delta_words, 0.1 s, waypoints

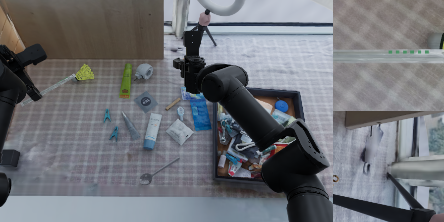R 89 771 571, -6 70 71, 100 0 8, 50. L -457 783 423, -8 99 11, 59 13 -80, 11. Camera 863, 1 91 42, 100 -2 0

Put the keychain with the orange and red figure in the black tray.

R right 32 down 2 near 1 tipaway 0 close 42 L near 1 tipaway 0 close 11
